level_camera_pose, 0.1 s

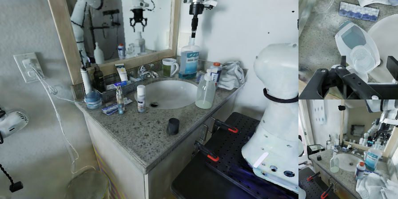R 268 114 963, 2 100 -2, -25 -2 -97, 69. Camera 379, -1 50 87, 100 1 0
R567528491502600498475498403069

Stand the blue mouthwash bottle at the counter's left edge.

R566534492500600499473499404068
